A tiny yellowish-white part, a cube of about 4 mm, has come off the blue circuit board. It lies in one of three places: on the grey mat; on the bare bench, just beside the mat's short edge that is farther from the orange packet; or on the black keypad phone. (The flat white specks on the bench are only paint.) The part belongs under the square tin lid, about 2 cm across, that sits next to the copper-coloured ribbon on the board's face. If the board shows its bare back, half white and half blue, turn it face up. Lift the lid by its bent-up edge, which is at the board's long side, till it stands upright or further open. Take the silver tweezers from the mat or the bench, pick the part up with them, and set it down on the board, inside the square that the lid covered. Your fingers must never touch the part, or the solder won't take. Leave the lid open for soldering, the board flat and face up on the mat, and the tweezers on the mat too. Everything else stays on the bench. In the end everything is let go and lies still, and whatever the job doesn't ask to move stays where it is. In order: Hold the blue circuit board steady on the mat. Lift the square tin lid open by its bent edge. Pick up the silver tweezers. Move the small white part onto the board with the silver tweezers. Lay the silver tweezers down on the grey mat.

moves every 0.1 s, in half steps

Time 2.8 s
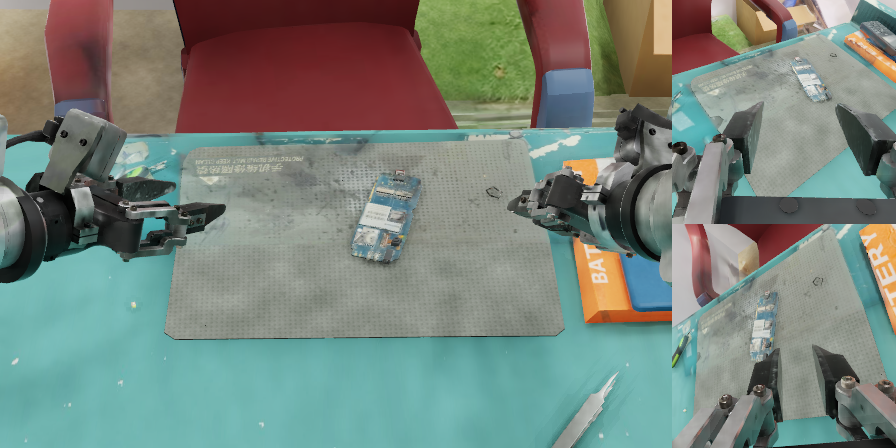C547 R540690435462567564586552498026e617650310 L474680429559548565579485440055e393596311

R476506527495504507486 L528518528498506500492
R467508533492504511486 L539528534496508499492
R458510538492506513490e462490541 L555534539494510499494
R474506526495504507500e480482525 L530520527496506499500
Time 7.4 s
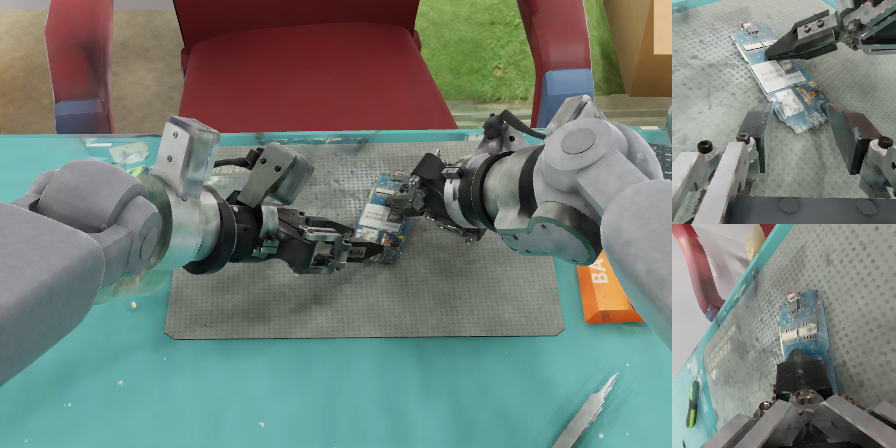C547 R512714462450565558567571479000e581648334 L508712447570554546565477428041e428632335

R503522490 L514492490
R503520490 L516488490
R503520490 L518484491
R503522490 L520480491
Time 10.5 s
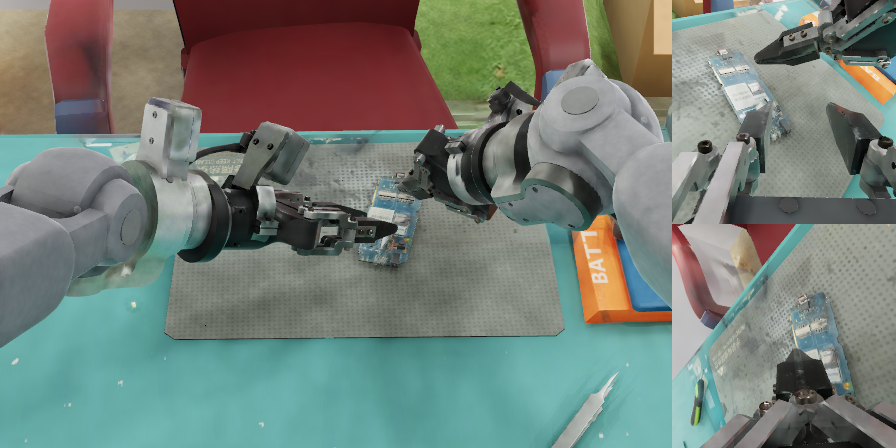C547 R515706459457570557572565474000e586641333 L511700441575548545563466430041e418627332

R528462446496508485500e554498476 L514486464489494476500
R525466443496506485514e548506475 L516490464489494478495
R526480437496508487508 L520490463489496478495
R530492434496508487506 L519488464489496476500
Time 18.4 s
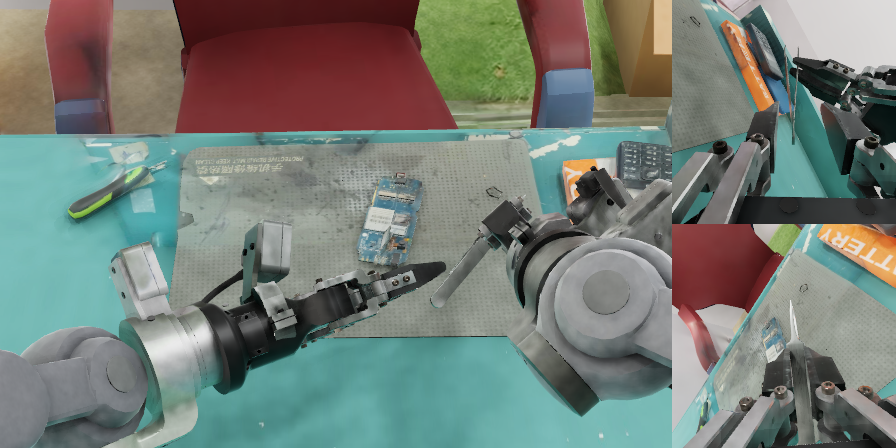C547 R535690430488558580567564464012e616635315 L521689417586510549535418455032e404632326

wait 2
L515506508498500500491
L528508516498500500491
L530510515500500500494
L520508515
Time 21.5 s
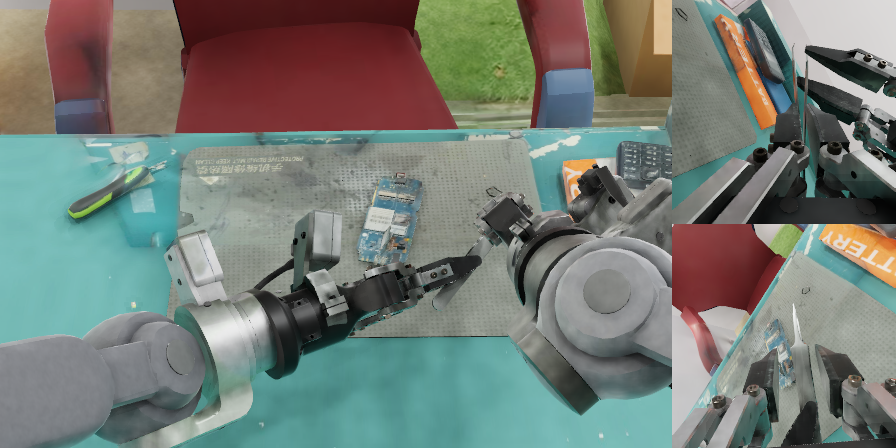C547 R535689431488557581567565464030e616635315 L531691422587510549535418455008e413635330

R500504498
R504486474 L499504508
R507466453 L498508514
R491466450503490490500 L469508507505504509500
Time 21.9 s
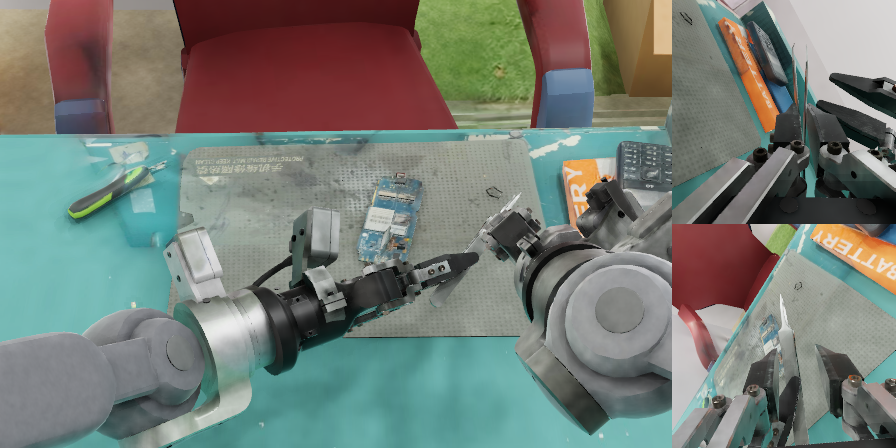C547 R535687425488558580568564464030e618634312 L530692424587511548536418455008e413635330

R474476456507480483500 L441506501509510520500
R471490463504482484500 L435500504509510518500
R464506472505484482500 L437498505508510517500
R448514480507480481500 L434504498509512522500
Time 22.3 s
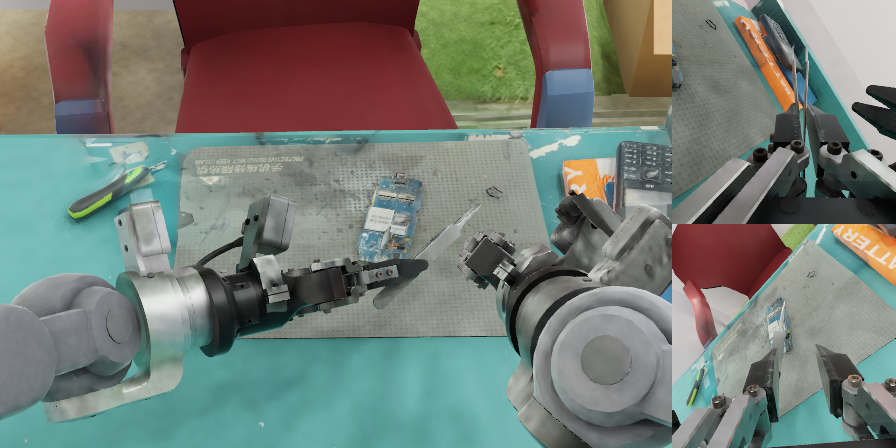C547 R531685419486557581578557474030e619632312 L520694423588519543541425448008e409630329

R448520480504482484500 L435500504509508520500
R450520482505482482500 L437500503507508519500
R444520482507480481500 L434504496509512522500
R448520480506482485500e479512519 L437500503508510517500
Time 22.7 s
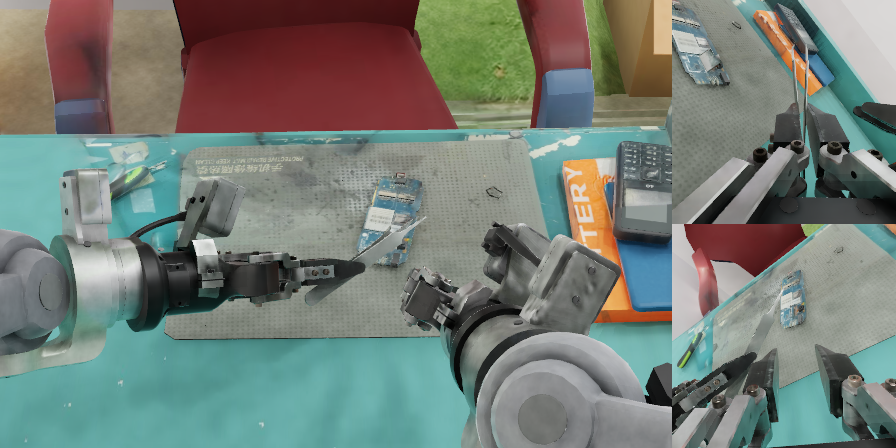C547 R518690415481555581589545490030e614632317 L505694423588531537548437439008e405622326

R450522480505482482500e477514519 L435500504507510519500
R446526480505480481500 L431502500509512524500
R450522482504482484500 L437498505509508520500
R452526481503484482500 L435500504508508517500
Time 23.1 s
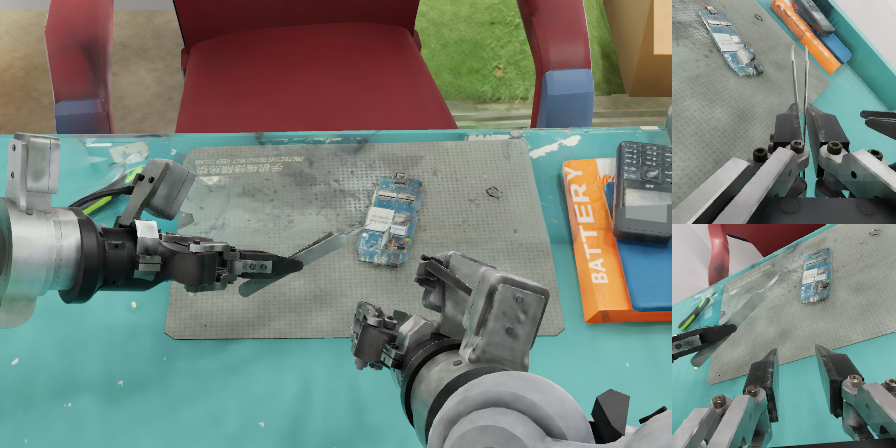C547 R508695411478555580594533503030e609634321 L493695422585541532551448432008e403617325

R448524482505482481500 L432504498509512522500
R450518484506482485500 L435500504509510520500
R454520485507482483500 L437498505508510517500
R446522484507480481500 L429504500507510521500
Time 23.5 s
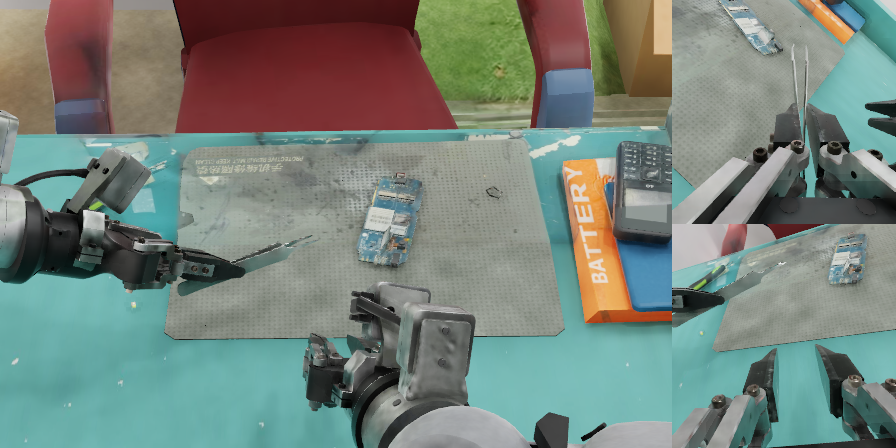C547 R500699408475555580596522515030e604634325 L482695422582550528551458425008e403614324

R450518484505484482500 L437502503507508519500
R477508494501492492500 L437498503509510520500
R493498503e498508500 L429502500509512522500
R503496505e503508496 L439500503508510517500
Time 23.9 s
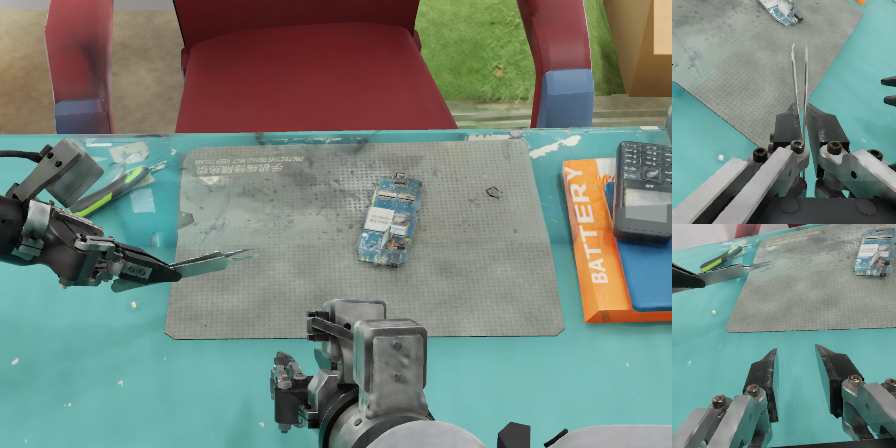C547 R493702405472556578596515524030e600634328 L467696421575562525550471419008e403609323

R504496503 L439500503509510520500
R502496502 L429504500509512522500
L439498501508510517500
L439502503506506515500
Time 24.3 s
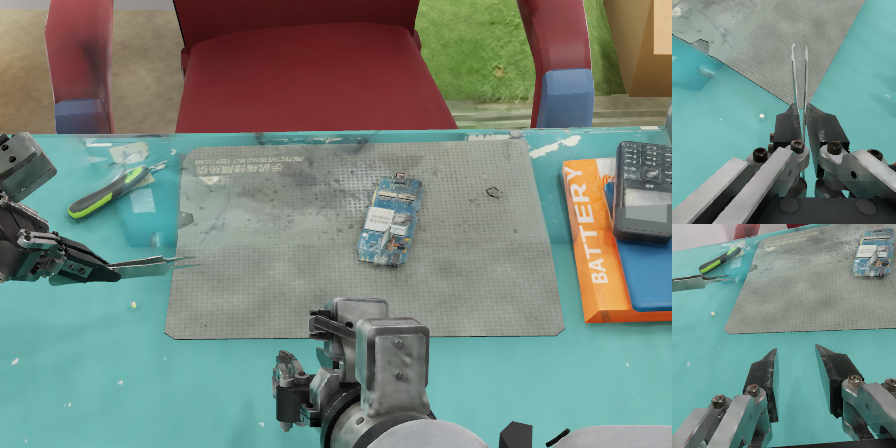C547 R494701406472556578596515523030e600634327 L454697421568570523547482414008e403607322

L441502499504506511500
L445502500505504509500
L462504500503502507500
L478514499
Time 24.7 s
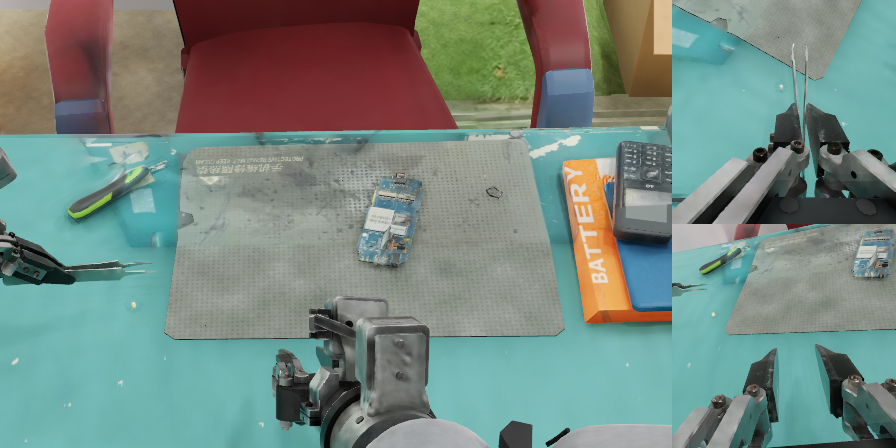C547 R493701406472555578596515523030e600634327 L445698421565573523546487412008e402607322

L484520500
L484526498
L488520498
L490516499
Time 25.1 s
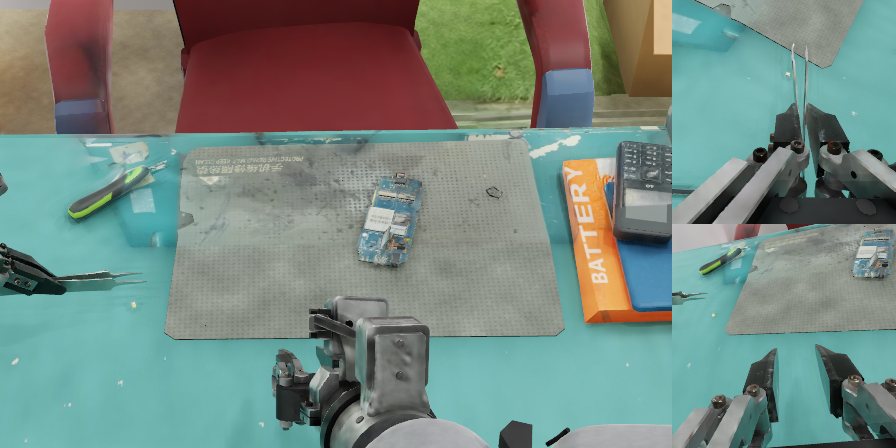C547 R493701406472555578596515523030e600634327 L443701421564573523546487412008e402609322

L490514499
L490516497
L490516499
L492512499
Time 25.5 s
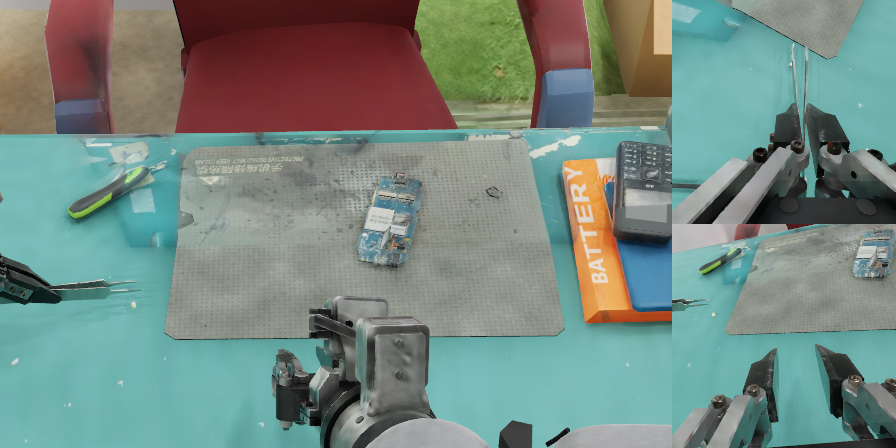C547 R493701406472555578596515523030e600634327 L441704421564573523546487412008e402612323

L494506499
hold
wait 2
L495510503500510500500
L493518507500518500500
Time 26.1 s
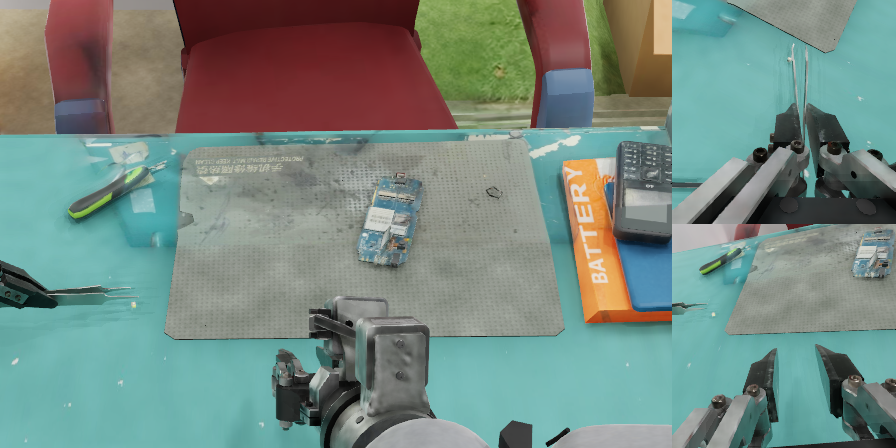C547 R493701406472555578596515523030e600634327 L441705421565573520543487411008e403614324

L490518515500516500500
L487512516502510500500
L487510518504504501500
L492506513502502500500
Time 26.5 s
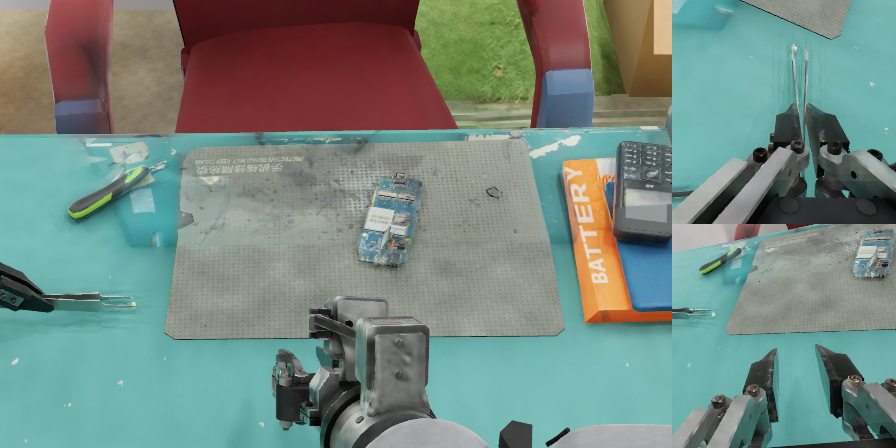C547 R493701406472555578596515523030e600634327 L439708422567573514534487407008e410626329

L497506508
L499508506
L500508502
L502508500
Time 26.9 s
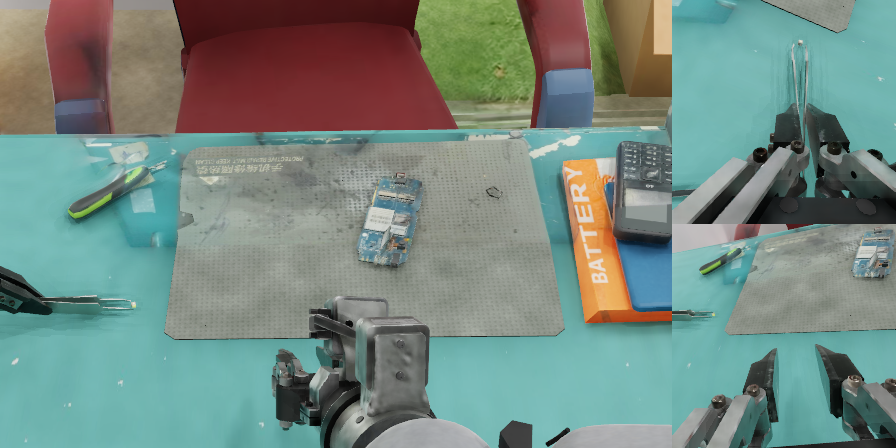C547 R493701406472555578596515523030e600634327 L438710423567573514534487407008e412631330

L504504503
hold
hold
hold
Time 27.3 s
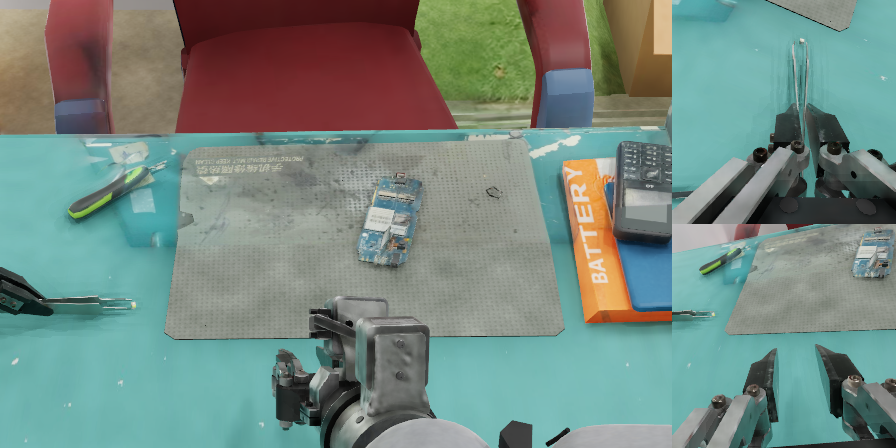C547 R493701406472555578596515523030e600634327 L439711423567573514534487407008e413632330

hold
L502500498500500500495
L502500498500500500495
Le504506501
